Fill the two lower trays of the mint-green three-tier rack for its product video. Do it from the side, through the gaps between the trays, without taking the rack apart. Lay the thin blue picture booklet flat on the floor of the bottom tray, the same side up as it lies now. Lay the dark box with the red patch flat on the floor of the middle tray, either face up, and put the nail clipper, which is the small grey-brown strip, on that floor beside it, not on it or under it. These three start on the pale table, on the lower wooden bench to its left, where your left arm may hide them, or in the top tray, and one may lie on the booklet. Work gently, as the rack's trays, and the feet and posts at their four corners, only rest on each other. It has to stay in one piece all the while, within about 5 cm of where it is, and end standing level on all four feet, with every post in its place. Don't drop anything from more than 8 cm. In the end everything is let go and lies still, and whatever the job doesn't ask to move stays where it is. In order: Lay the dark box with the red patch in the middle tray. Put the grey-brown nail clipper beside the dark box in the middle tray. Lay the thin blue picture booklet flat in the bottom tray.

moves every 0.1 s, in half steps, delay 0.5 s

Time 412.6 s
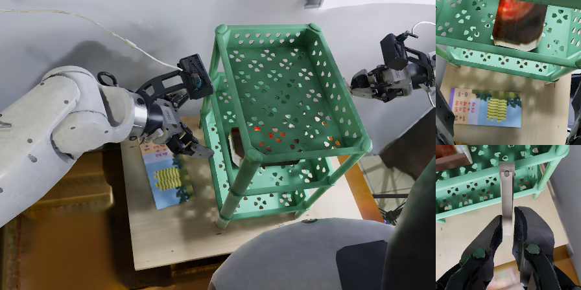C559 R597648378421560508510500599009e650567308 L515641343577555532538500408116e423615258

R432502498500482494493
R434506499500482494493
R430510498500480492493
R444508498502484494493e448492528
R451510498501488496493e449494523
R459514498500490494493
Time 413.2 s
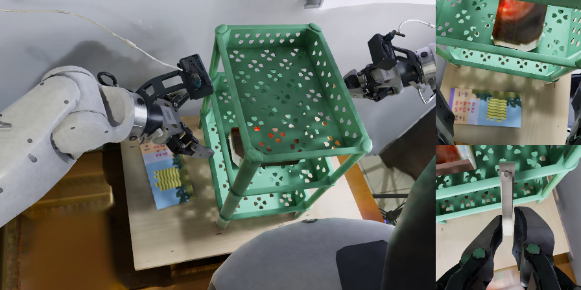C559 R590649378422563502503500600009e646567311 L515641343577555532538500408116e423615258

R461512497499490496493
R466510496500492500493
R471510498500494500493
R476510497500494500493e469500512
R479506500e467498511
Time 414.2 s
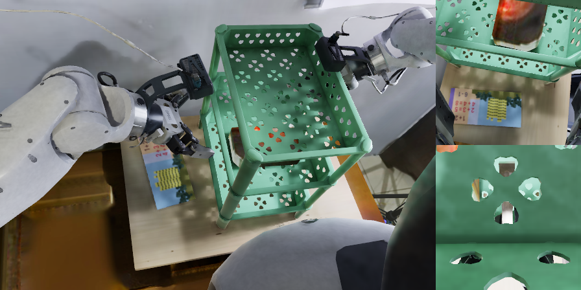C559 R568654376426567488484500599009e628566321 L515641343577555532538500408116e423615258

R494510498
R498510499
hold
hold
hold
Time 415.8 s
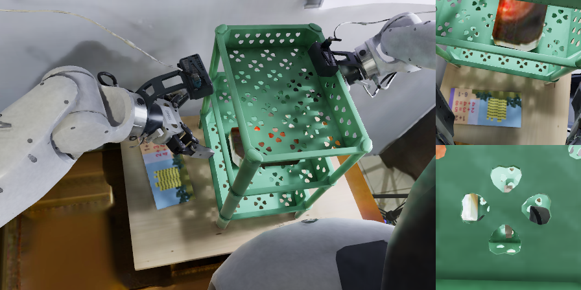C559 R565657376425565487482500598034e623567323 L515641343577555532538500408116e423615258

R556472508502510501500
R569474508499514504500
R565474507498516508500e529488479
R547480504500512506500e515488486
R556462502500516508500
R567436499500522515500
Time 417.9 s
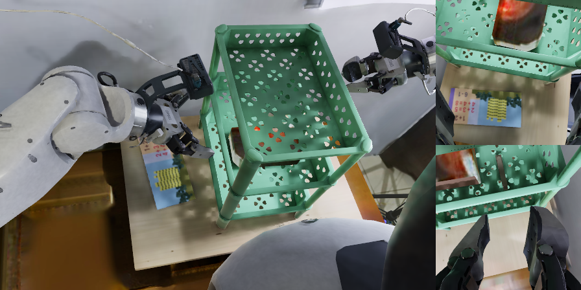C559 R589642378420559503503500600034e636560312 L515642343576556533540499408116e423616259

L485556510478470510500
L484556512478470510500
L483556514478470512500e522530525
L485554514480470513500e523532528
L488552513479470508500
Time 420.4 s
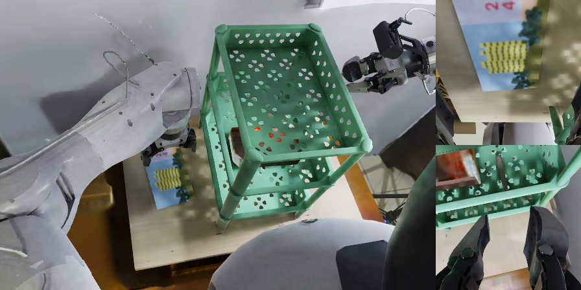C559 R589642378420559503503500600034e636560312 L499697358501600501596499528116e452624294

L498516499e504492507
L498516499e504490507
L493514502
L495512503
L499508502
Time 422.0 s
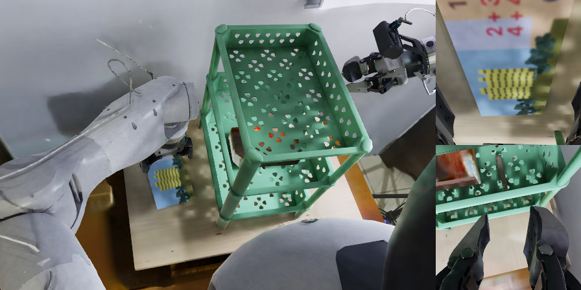C559 R589642378420559503503500600034e636560312 L498709358500600501596500529116e455625295

L499510502
L499508502
L499508502
L498506499
hold
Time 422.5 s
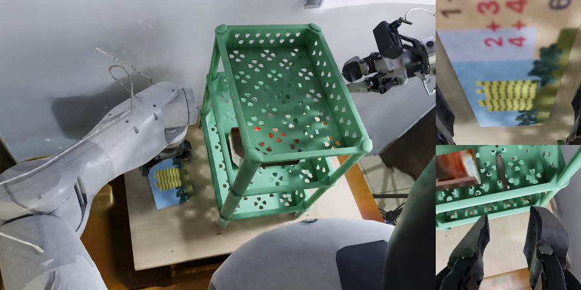C559 R589642378420559503503500600034e636560312 L498713358500600501596500530116e456627295

hold
hold
L499500502500500500460
L499500502498500499460
L498500501498500499460
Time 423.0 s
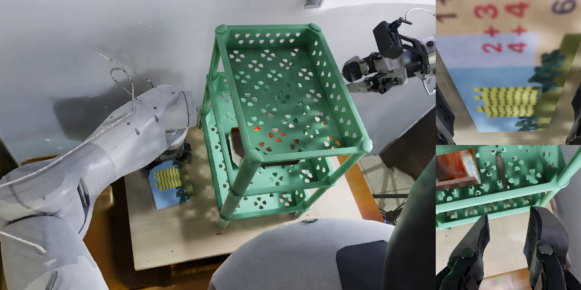C559 R589642378420559503503500600034e636560312 L498715358500600500596500530116e457628295

L499504498500500500460
L499504498500500500460
L499504498500500500460
L501504498
L499504498
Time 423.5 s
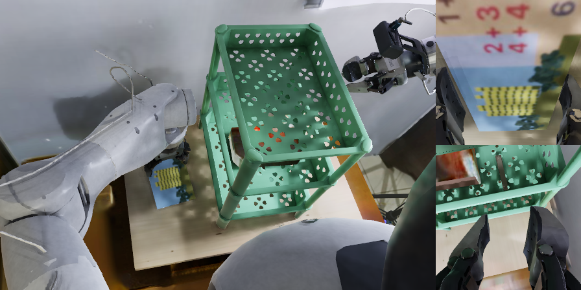C559 R589642378420559503503500600034e636560312 L498714359500600500595500530095e457628295

L499504498
L501504498
L501504498
L499504498
L499504498
L499504498
L499504498
L499504498
L501504498
L501504498
L499504498
L499470498
L499434498
L490412476504500493490
L481412453508500486490
L474442434508498481490
L480466434508498481490
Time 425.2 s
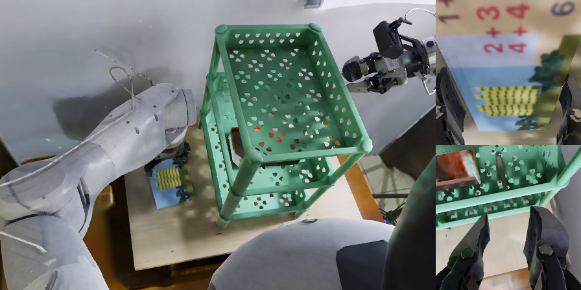C559 R589642378420559503503500600034e636560312 L498714358500600500595500530095e456628294

L479480429508498481490
L487484452506500487490
L485484454506500487490
L483478445507500483490
L472478431507498483490
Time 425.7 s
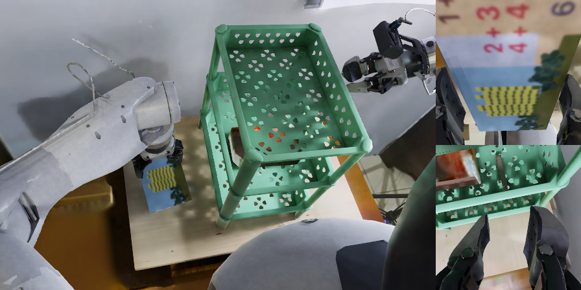C559 R589642378420559503503500600034e636560312 L494698349509599505595490531095e440622285

L485484454505498489490
L485486454503498488490
L484482443507496483490
L472480431507494483490
L483486451503496488490
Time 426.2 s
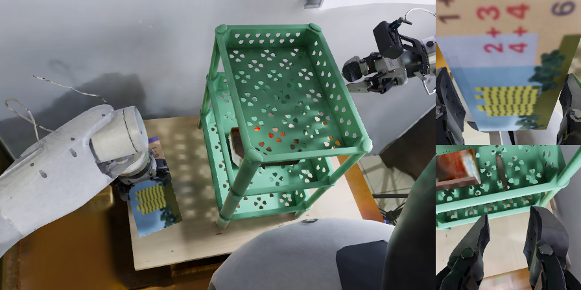C559 R589642378420559503503500600034e636560312 L489693334522597511592475531095e428622265

L485490452503490490490
L484488441503484488490
L477490429499480489490
L483496437497472491490
L490504443493466494490
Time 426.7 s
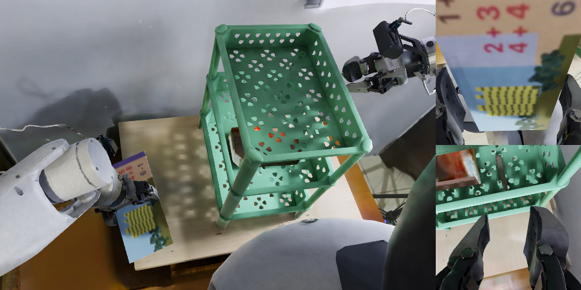C559 R589642378420559503503500600034e636560312 L484690321533593517587463532095e421615245

L500510452488464498490
L505512462487464500490
L509514476487466502490
L510518482484466504490
L517518492484466504490
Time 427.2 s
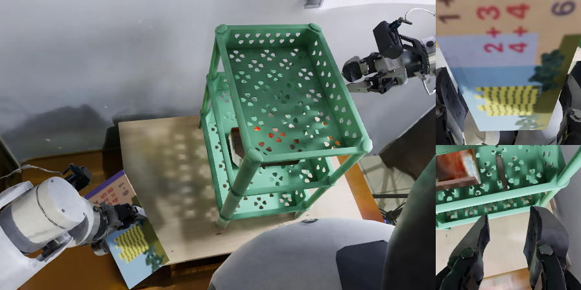C559 R589642378420559503503500600034e636560312 L480687308538589526575454548095e418601231

L520518497484466506490
L522518502486466506490
L522516504486466506490
L522518504484468506490
L521518508486468506490
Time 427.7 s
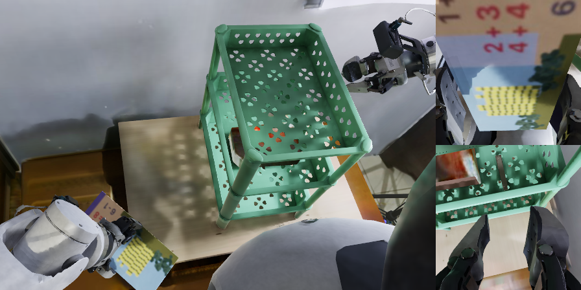C559 R589642378420559503503500600034e636560312 L480691301526593526555463575095e419600229

L518520510486466506490
L519520508486464506490
L516520509486464506490
L519520508484466506490e519530556
L517526507484466506490e520524560
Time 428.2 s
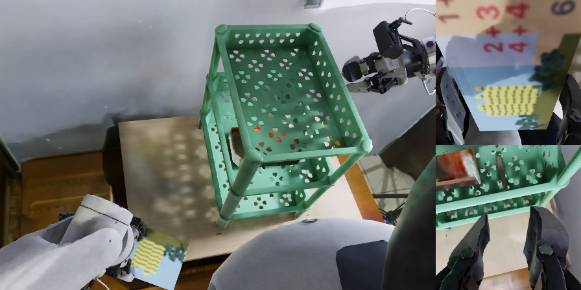C559 R589642378420559503503500600034e636560312 L484696300513598517529480593095e421616236

L514532510485466508490
L510536507490478505490
L507532504496492501490
L499528502e497488518
L502524501e494482521
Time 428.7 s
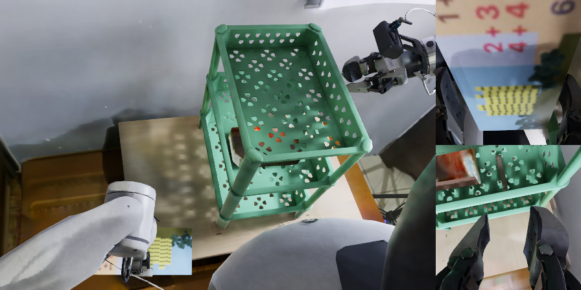C559 R589642378420559503503500600034e636560312 L488702301503600506498494600095e426629247

L495518503
L497514503499498502490
L499514502
L501512502e498488514
L502512501e495484515
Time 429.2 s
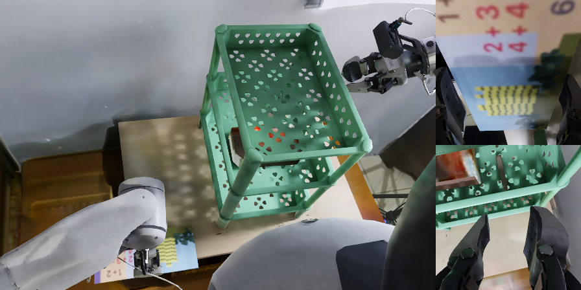C559 R589642378420559503503500600034e636560312 L490709302500600499485501599095e429633254

L497510503
L497506503
L499502504
L501500504
hold
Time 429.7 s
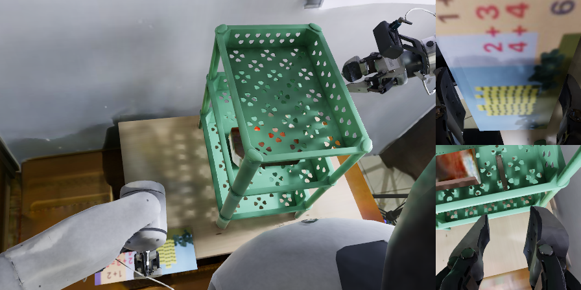C559 R589642378420559503503500600034e636560312 L490713302499600499485501599095e429631256

hold
hold
hold
hold
Le493478517
Le489454536
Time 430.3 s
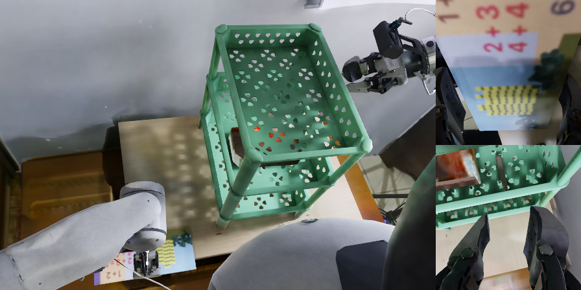C559 R589642378420559503503500600034e636560312 L490714302499600499485501599095e428630258

L494500500e490442547
L494500500e494438548
L496500501e497434551
L495498503e502428557
L491500503e506422558
L489500503e511420560
L487500502e517418561
L484500504e524416561
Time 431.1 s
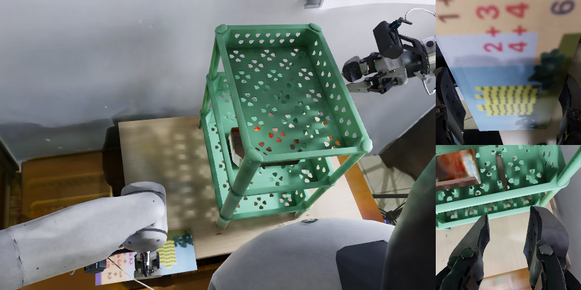C559 R589642378420559503503500600034e636560312 L491714302500600499485501599095e427621265

L484500504e524426553
L482498505
L486498504
L493500502
hold
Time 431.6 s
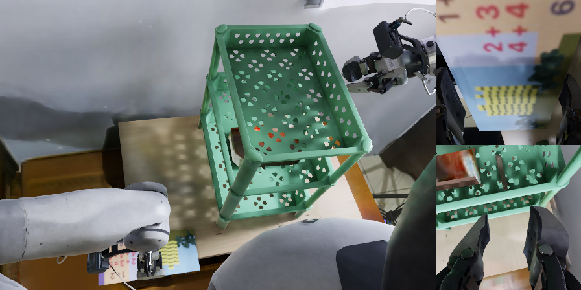C559 R589642378420559503503500600034e636560312 L492714302501600499485502599095e429610276

L496500501
hold
hold
hold
hold
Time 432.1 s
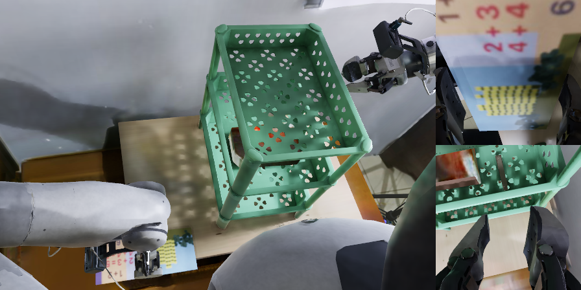C559 R589642378420559503503500600034e636560312 L490714302499600499485501599095e432603281

hold
L501496498501510498490
L499494496501520498490
L498498493500522500490
L498504493500520500490
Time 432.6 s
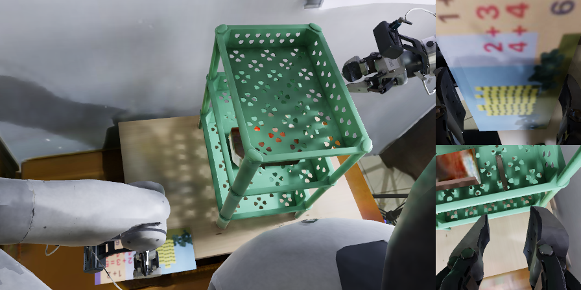C559 R589642378420559503503500600034e636560312 L490714302499600499485501599094e432601282

L499504496500510500490
hold
hold
hold
L501500498498502499519
L501500498498502499519
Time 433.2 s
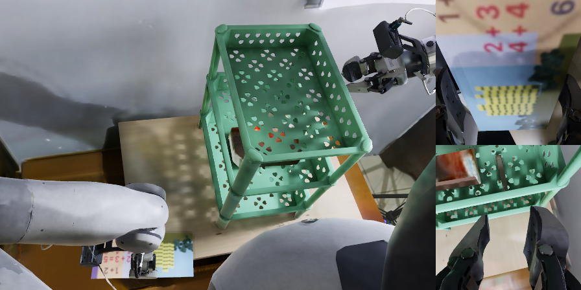C559 R589642378420559503503500600034e636560312 L490714302500600500499500600094e432600282

L500500500500500500517
hold
hold
hold
hold
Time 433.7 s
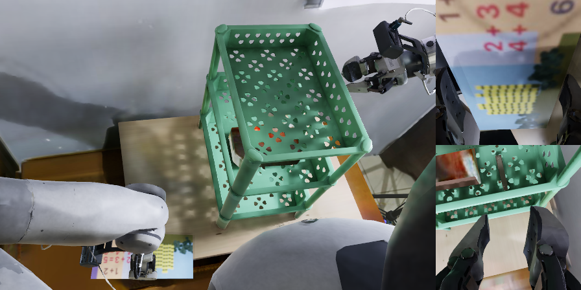C559 R589642378420559503503500600034e636560312 L490714301500600499500501600102e432600282

L501488498508500500500
L500478494517500499500
L503484484527500500500
L502498480534500500500
L505506470532500499500
L503508468532500499500
L503506470532500499500
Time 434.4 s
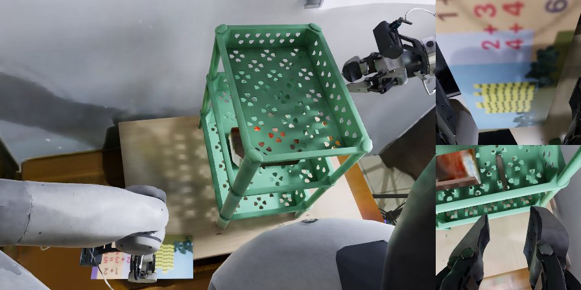C559 R589642378420559503503500600034e636560312 L490713302500600504500496600112e431600281

L502508465532498499500
L501508467532498499500
L502512465530500498500
L501512469532500499500
L498512470531500501500
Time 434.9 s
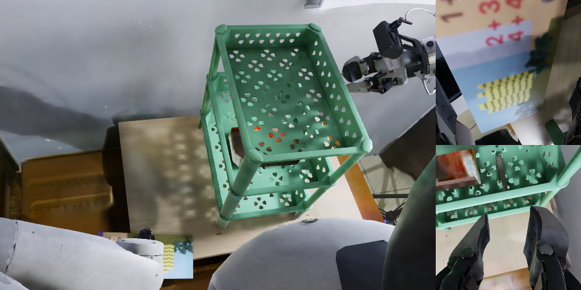C559 R589642378420559503503500600034e636560312 L490711300499593537500463593112e428604276

L499514468531500501500
L500514471533500501500e504576445
L498514470533498501500e501574427
L493512473533496501500
L495512475534498500500
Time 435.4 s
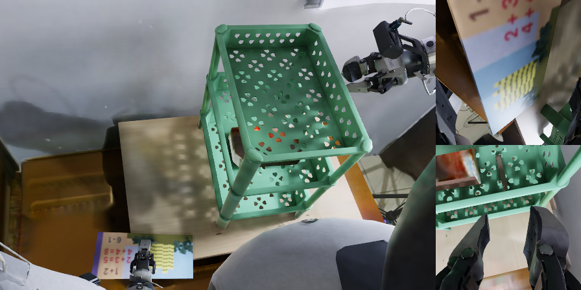C559 R589642378420559503503500600034e636560312 L490711296500576565499435576112e430616273

L492512477533496501500
L489512480533496501500e512546389
L492510485535496502500
L489510495524496503500
L492510506512496502500
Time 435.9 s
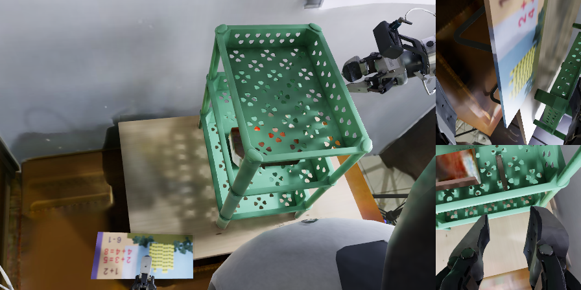C559 R589642378420559503503500600034e636560312 L491712292501550586499414550112e432633260

L497502516511498499500e509508471
L500500515511500499500e509508469
L495502511510498501500
L495502509506498502500
L501500504
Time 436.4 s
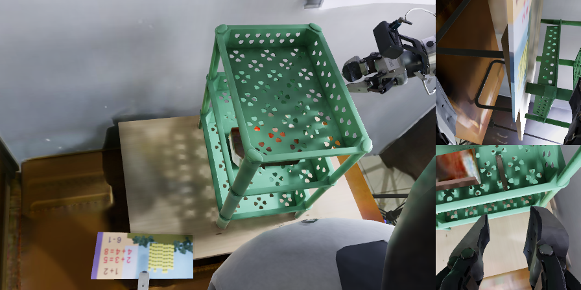C559 R589642378420559503503500600034e636560312 L490713289500526597500403526112e435643239

Le501498482
Le501498482
L496500499
hold
hold
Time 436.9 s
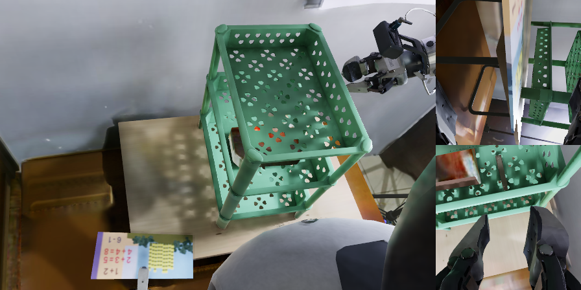C559 R589642378420559503503500600034e636560312 L490713292499518598500402518112e436645235

hold
hold
hold
hold
hold
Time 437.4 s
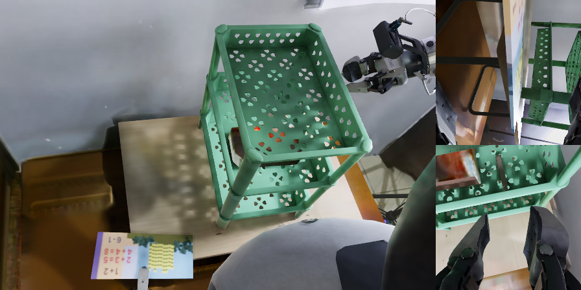C559 R589642378420559503503500600034e636560312 L490714292499518598500402518112e437645233

L500500500500500500460
L500500500500500500460
L500500500500500500460
L500500500500500500460
L500500500500500500460
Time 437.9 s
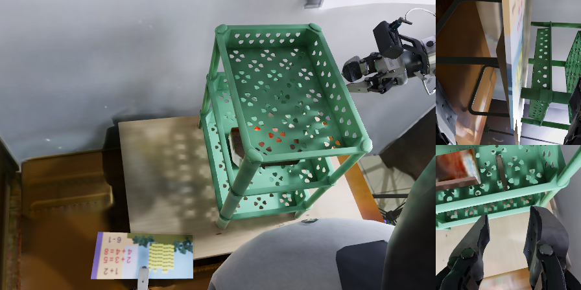C559 R589642378420559503503500600034e636560312 L490713292499518598500402518112e437645233

L500500500500500500460
L500500500500500500461
L500500500500500500474
L500500500500500500492
hold
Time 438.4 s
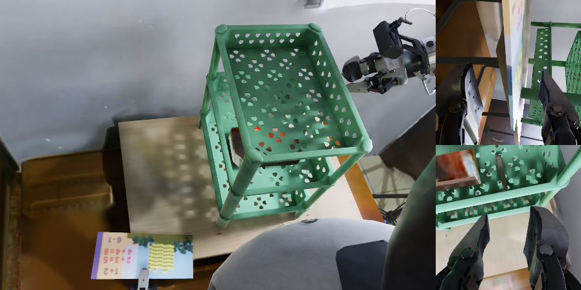C559 R589642378420559503503500600034e636560312 L490713292499518598500402518048e437645233

hold
hold
hold
hold
hold
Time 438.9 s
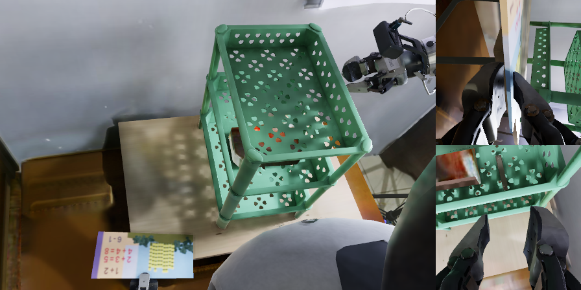C559 R589642378420559503503500600034e636560312 L490713292499518598499402518006e436644233

hold
L500474494
L499444489
L500422506504510499496
L502416528507520498500e454432480
L497420558509530498500e452422492
L492428575511534499500
L493428586515536500498
L495428586515536500498
L496430582513536500498
L496430582512538502498
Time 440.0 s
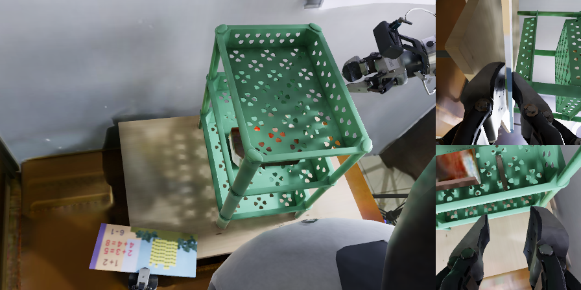C559 R589642378420559503503500600034e636560312 L491700294509518598502402518004e429634231

L499438579510538503498
L501444575509536505498
L498462549509522505498
L500468548507524506498
L507474552500534506498
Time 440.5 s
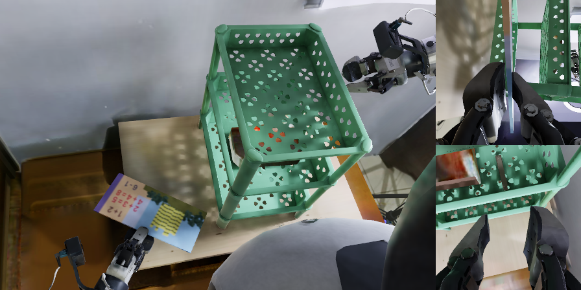C559 R589642378420559503503500600034e636560312 L490687312541513591506401511004e421617234

L505468566501536511498
L508474565500536513498
L512482558497536512498
L511488555496534513498
L512496552495532515498
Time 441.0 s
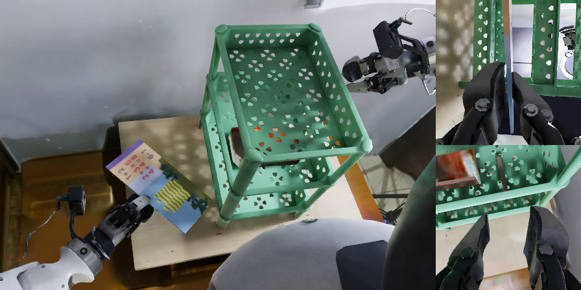C559 R589642378420559503503500600034e636560312 L491679325564513576510401508004e419611238

L514500550493532517498
L509496534497520510498
L507494531500516508498
L509502526495520511498
L512500531495520511498
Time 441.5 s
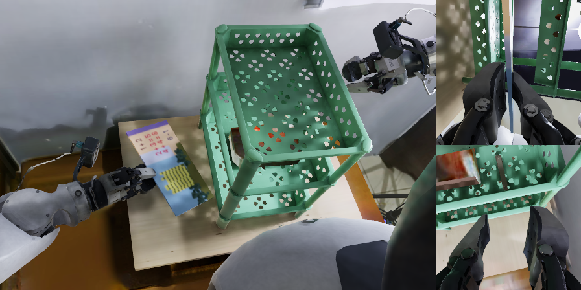C559 R589642378420559503503500600034e636560312 L493677338583524551523403509004e420612248

L506496523500512506498
L503498518501510504498
L504500514498512506498
L505498518498510506498
L506498516498510506498
